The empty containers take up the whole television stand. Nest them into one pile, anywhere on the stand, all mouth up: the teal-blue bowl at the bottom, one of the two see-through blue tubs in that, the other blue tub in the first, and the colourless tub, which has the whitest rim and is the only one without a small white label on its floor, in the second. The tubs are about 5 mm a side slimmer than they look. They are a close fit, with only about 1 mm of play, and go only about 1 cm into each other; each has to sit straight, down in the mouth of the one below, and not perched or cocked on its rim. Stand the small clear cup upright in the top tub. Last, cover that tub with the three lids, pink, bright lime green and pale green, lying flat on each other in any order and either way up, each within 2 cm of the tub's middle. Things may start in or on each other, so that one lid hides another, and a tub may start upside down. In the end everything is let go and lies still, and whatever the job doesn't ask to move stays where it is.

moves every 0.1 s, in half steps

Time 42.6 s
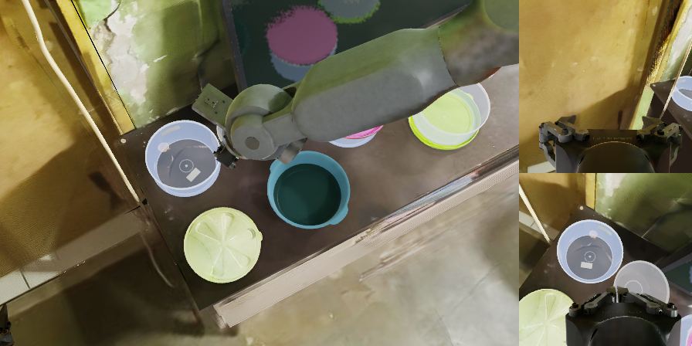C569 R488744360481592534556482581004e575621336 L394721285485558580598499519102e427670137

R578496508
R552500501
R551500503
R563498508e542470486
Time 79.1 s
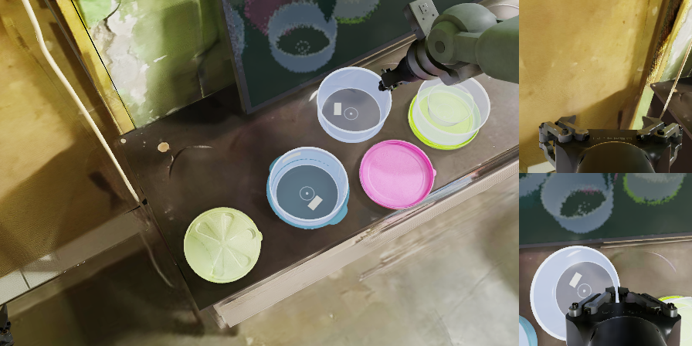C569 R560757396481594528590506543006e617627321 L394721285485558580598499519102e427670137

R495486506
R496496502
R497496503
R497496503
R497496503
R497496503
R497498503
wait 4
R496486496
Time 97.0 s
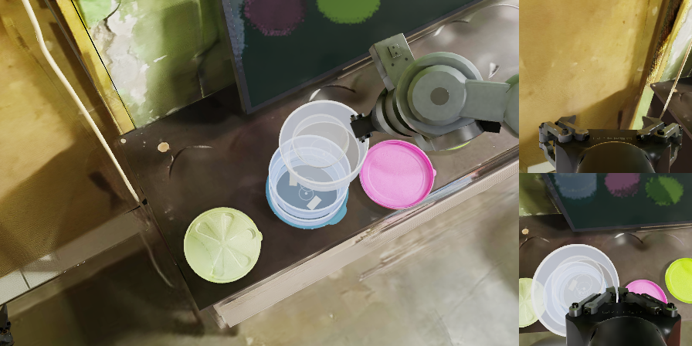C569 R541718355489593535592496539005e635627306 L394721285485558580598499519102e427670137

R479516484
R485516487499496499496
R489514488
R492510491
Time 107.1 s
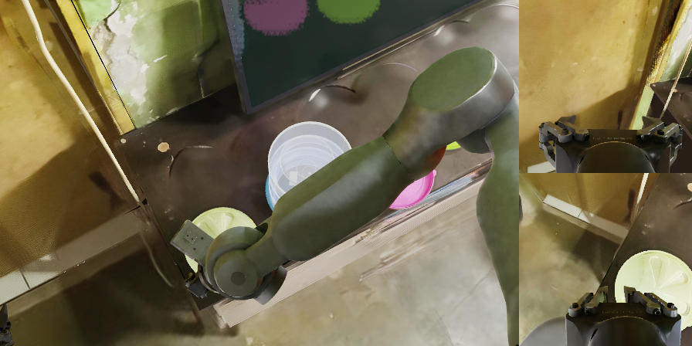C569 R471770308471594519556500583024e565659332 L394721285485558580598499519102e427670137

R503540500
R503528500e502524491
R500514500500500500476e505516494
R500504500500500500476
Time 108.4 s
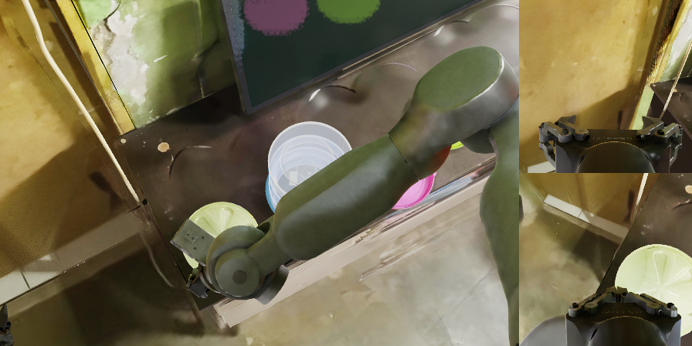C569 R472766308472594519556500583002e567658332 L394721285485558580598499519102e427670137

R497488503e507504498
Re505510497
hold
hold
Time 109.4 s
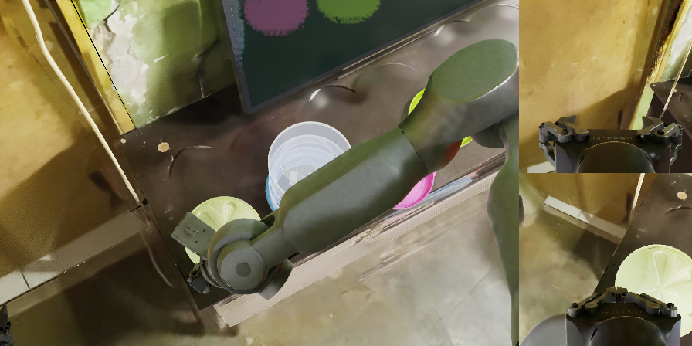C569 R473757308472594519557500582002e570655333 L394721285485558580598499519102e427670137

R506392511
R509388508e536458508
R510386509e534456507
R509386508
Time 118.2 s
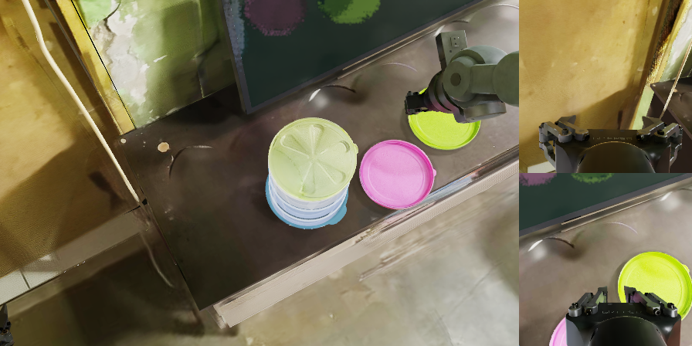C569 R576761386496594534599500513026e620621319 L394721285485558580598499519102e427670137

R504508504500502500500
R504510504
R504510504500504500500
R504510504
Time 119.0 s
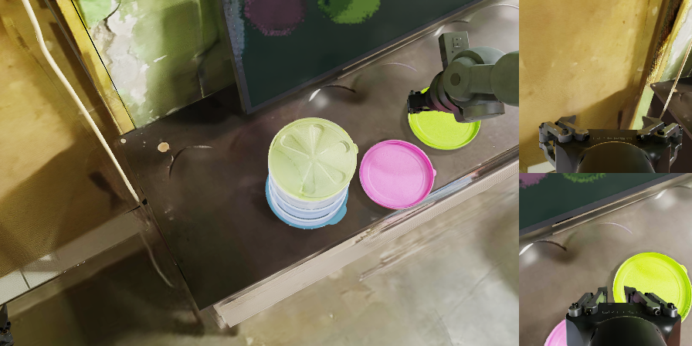C569 R578764388497594535599500510026e619622320 L394721285485558580598499519102e427670137

hold
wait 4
R500512500
R500526500
R499540499
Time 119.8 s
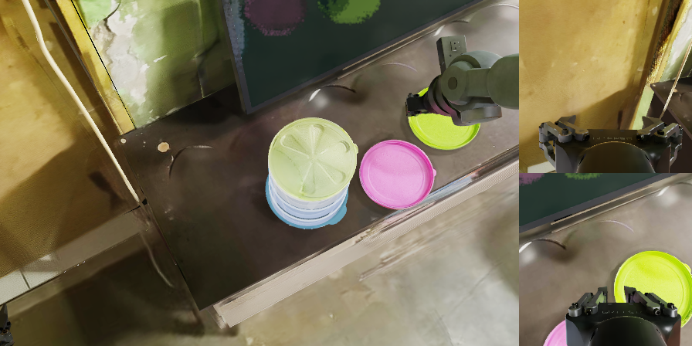C569 R578767388496594535600500510026e617624321 L394721285485558580598499519102e427670137

R500544500
R501536499
R503526500
R500512500499502499475
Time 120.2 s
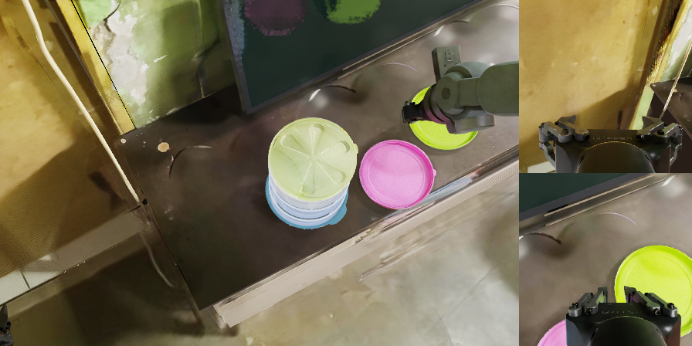C569 R578774388497594534600500510021e614628323 L394721285485558580598499519102e427670137

R500504500499500499475
R499500501500500500485e507506495
Re508506494
hold
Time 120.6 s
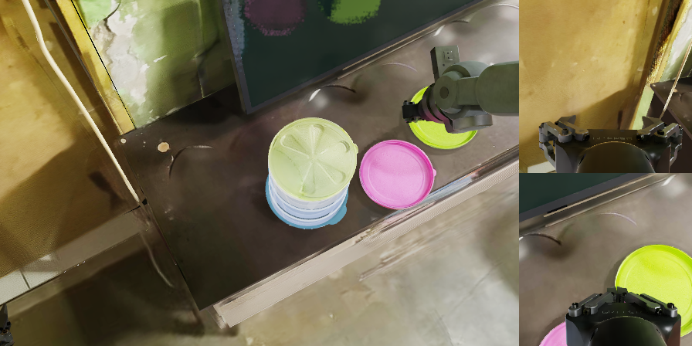C569 R578774388497594534600500509002e614629323 L394721285485558580598499519102e427670137

hold
R501480499
R501460499
R499448504
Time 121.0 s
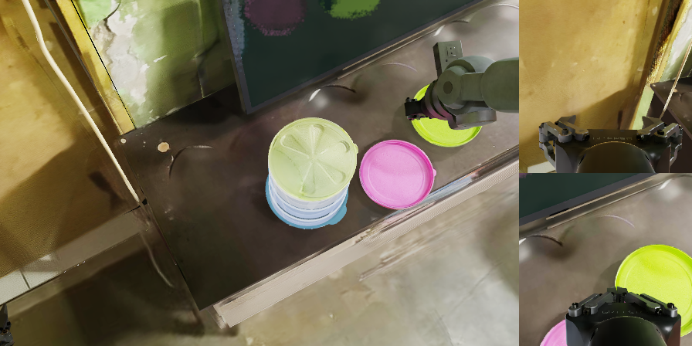C569 R578770388497594534600500509002e616627322 L394721285485558580598499519102e427670137

R499448501
R499468501
R499490501e514502491
R500500500e508508494
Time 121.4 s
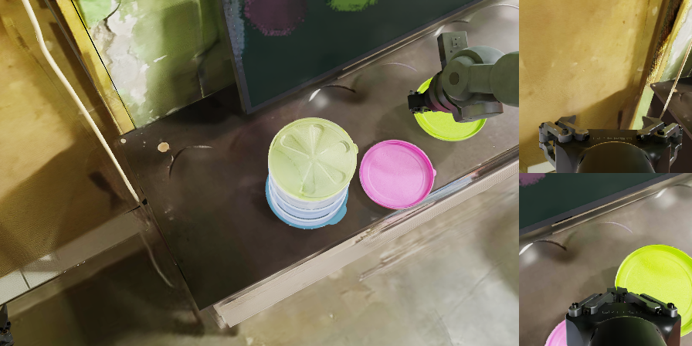C569 R578764388497594534600500510002e620624319 L394721285485558580598499519102e427670137

hold
hold
hold
hold
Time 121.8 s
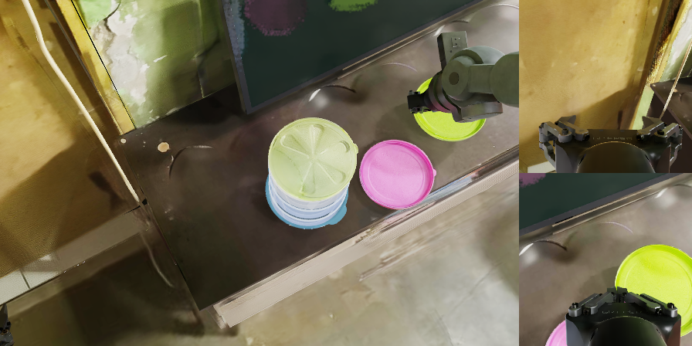C569 R578764388497594534600500509002e620624319 L394721285485558580598499519102e427670137

hold
hold
R493490493500496500499
R487480488
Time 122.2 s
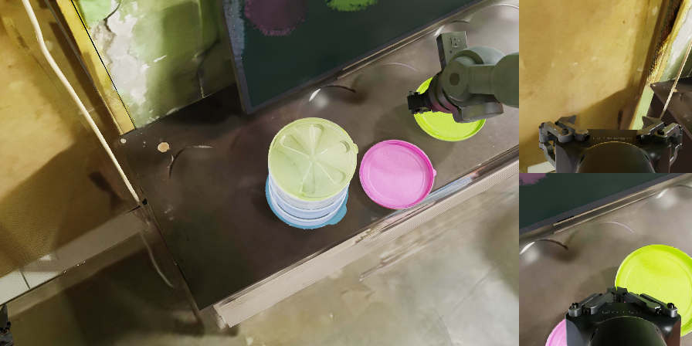C569 R577763387497594534599500511002e622624318 L394721285485558580598499519102e427670137

R466456475500490500499
R453436463500484500499
R437422457500480503499
R435420453500480503499e540488461
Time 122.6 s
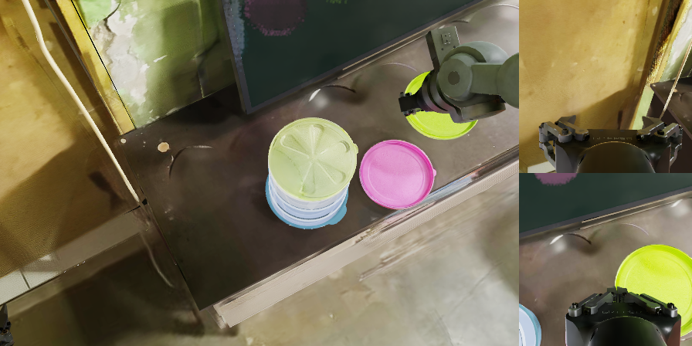C569 R569750380494594533598499522002e627619313 L394721285485558580598499519102e427670137

R434418451500480503499e538494461
R429414453500480503499
R430412456500480503499
R431414454502480504499
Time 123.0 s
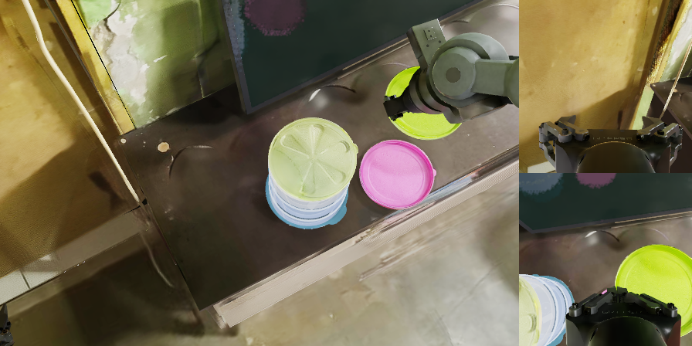C569 R556734370489594531594499535002e632617307 L394721285485558580598499519102e427670137

R434416454503480503499
R432416453500478503499
R434434457500480503499
R443452462501484501499
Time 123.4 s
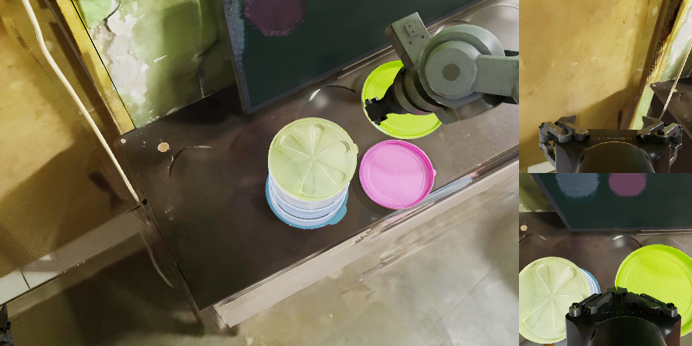C569 R544720361484594530588500548002e633614305 L394721285485558580598499519102e427670137

R451466462500486500499
R447476460501486501499
R442488456501486501499
R442494454500486500499e459464531
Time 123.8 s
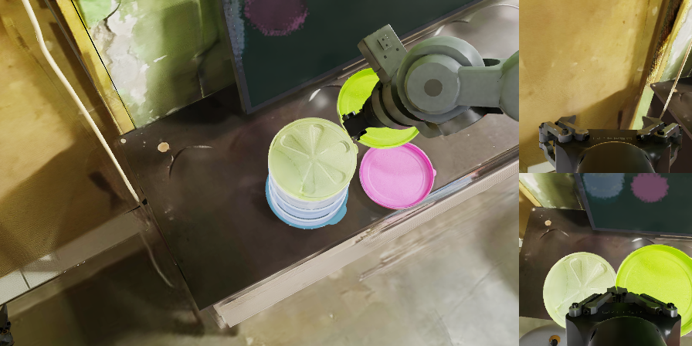C569 R533716353481594529583500556002e629610309 L394721285485558580598499519102e427670137

R444498452499486499499e454462534
R445500451499486499499
R442500451500486500499
R442502451500486500499
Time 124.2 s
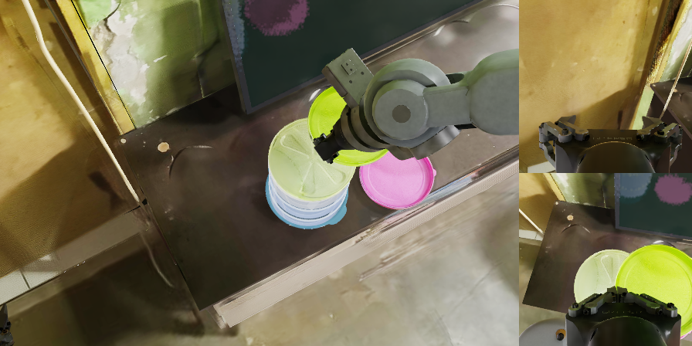C569 R523716345479594527578500562002e621605315 L394721285485558580598499519102e427670137

R446502452500486500499
R452502457499488499499
R466502469499490499499
R473508479500492500499
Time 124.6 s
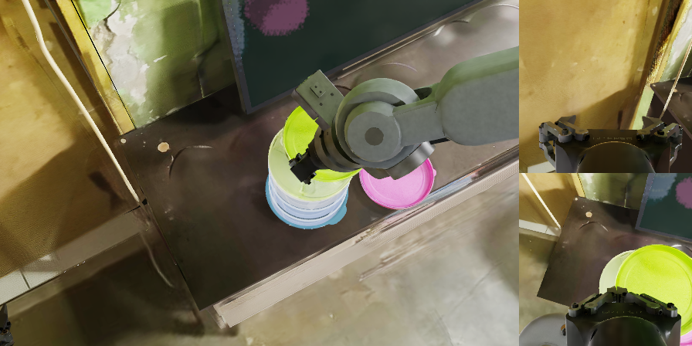C569 R513716337477594525573500569002e611602320 L394721285485558580598499519102e427670137

R478514480
R480514480500496500499
R483512482500496500499
R488510486500496500499
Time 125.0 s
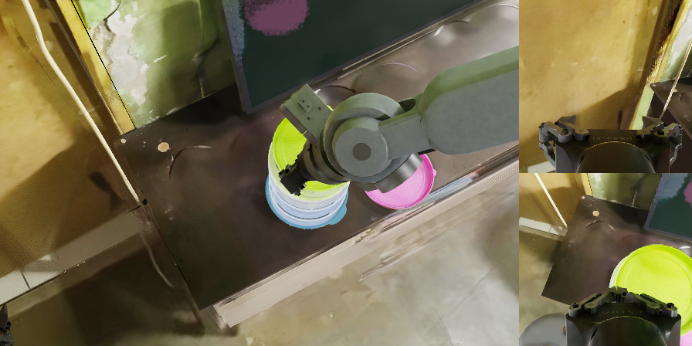C569 R510719334476594525571500570002e606602323 L394721285485558580598499519102e427670137

R491506489e482490505
R494508495e485490505
R498510496
R499512499
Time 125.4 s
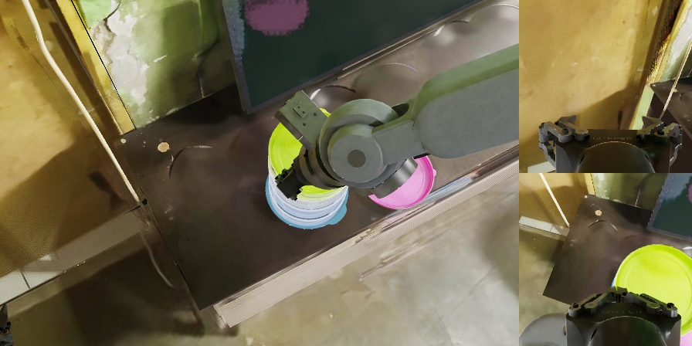C569 R509720333476594525570500571002e604602324 L394721285485558580598499519102e427670137

R500514497
R500512497
R501506499
hold
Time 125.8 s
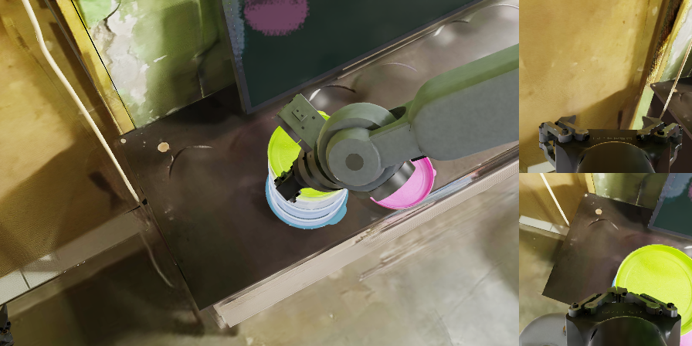C569 R509722333476594525570500571002e603602325 L394721285485558580598499519102e427670137

hold
hold
R501502499500498500525
R501502499500498500525
R500500500499500499520
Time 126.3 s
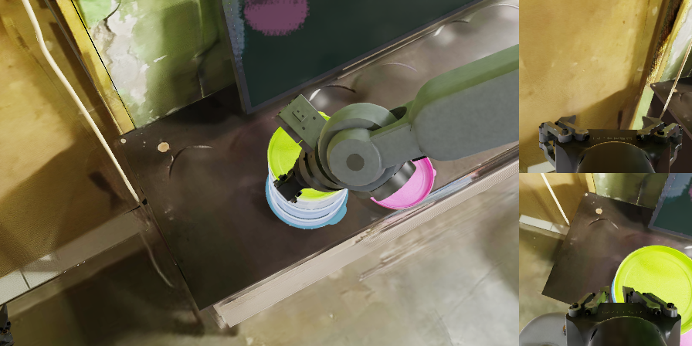C569 R509722333476594524570500571023e603602325 L394721285485558580598499519102e427670137

R499500499500500500506
hold
hold
hold
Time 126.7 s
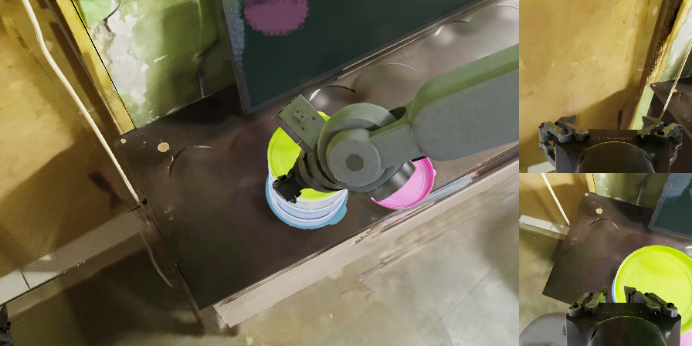C569 R509722333476594524570500571026e603602325 L394721285485558580598499519102e427670137

hold
R500492500
R500484500
R500466503
R503454503
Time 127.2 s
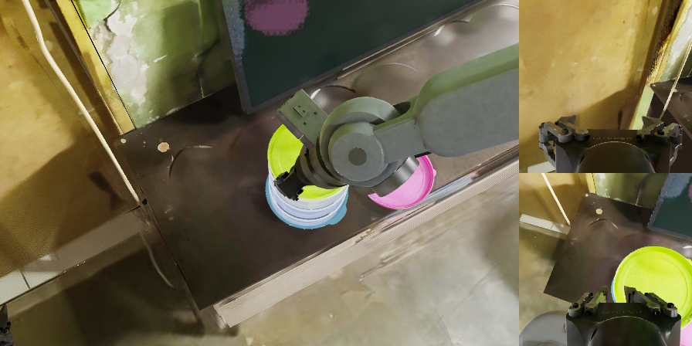C569 R509719332476594524570500571026e604601324 L394721285485558580598499519102e427670137

R527458518
R550470528500502500500
R536488519
R536496519500504503500
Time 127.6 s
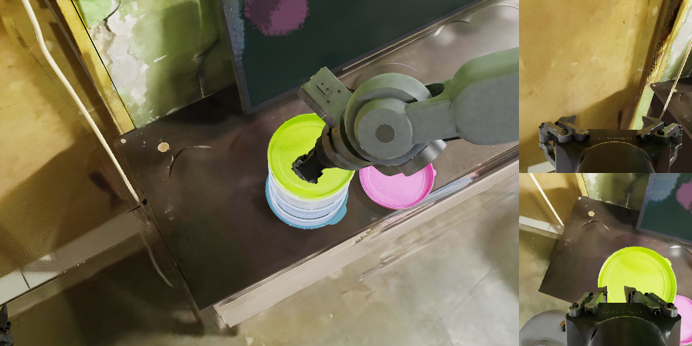C569 R516713336476594524571499571026e614600317 L394721285485558580598499519102e427670137

R555502525
R567504530499506501500e563516454
R544502520e532498470
R545500524500504500500
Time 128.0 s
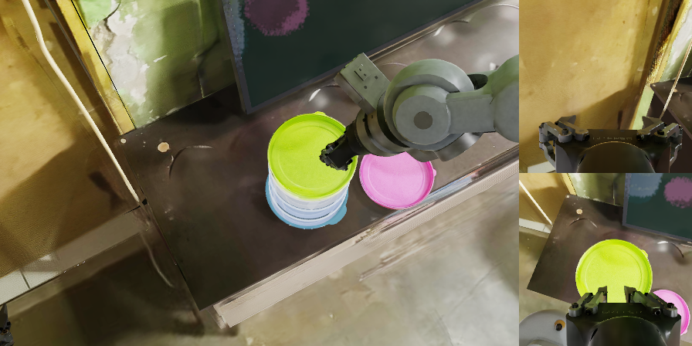C569 R527713342476594525572500570026e626603309 L394721285485558580598499519102e427670137

R558502528500504500500
R566502535500506500500
R544502523e528504469
R542506525499506501500e520494472
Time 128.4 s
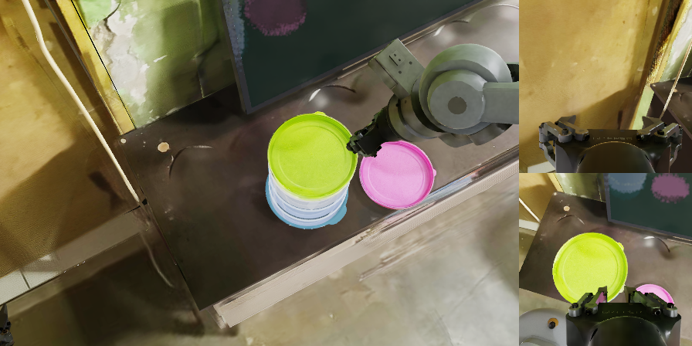C569 R537714346476594525573500568026e634608302 L394721285485558580598499519102e427670137

R560512529
R567516533500506500500
R541510520
R533524517e496476496
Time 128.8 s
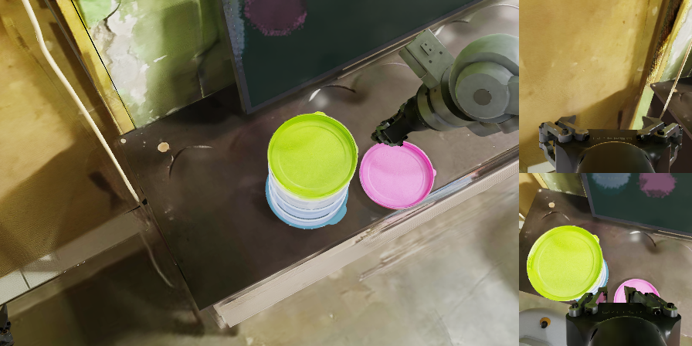C569 R547716351478594525575500566026e638607296 L394721285485558580598499519102e427670137

R539542519500502500500e492478500
R555554522500506497500
R533532514
R529538510e482476514
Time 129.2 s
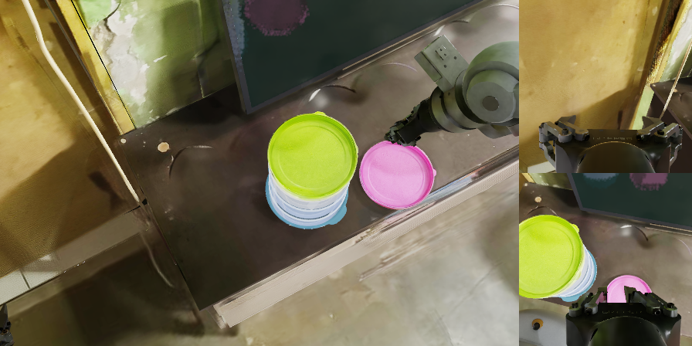C569 R554724356477594527576500565026e637605296 L394721285485558580598499519102e427670137

R533550517500502500500e473472524
R552564517498504496500
R536546508
R532544510497504500500
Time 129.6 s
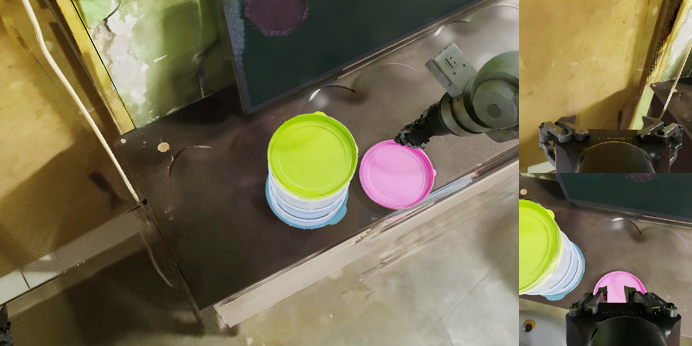C569 R561733358478594527577500564026e635604299 L394721285485558580598499519102e427670137

R535554515499504501500e488508519
R545562519e488514522
R536544511500502497500
R532542512500504497500
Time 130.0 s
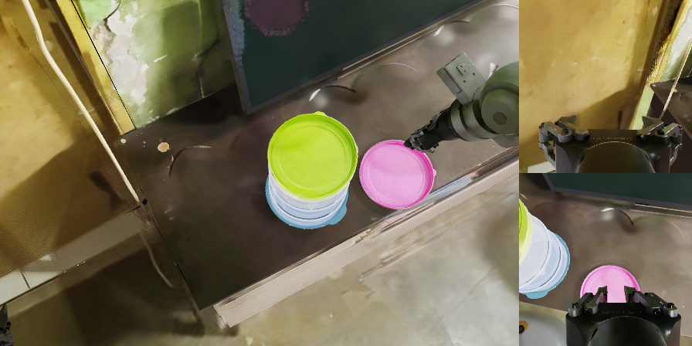C569 R568743361479594527578500562026e633606302 L394721285485558580598499519102e427670137

R534550519500504500500
R543560517
R532542512
R528538511500504500500e500524508
